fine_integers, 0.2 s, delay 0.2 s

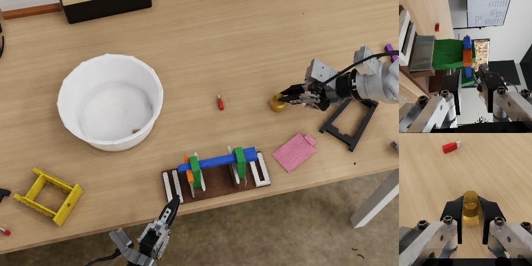R 696 -245 47, 39 67 -63, 86 -51 0, 16. L 493 49 97, 76 -65 0, 1 1 100, 22. Camera 181 80 1010, 44 -11 -89, -24 -97 0
69558,-24527,4693,-21765,-12379,-10359,1616,49293,4866,9658,14591,6769,6606,2233

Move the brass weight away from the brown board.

69569,-24450,4683,-21760,-12378,-10364,2990,49301,4880,9651,14604,6753,6601,2305
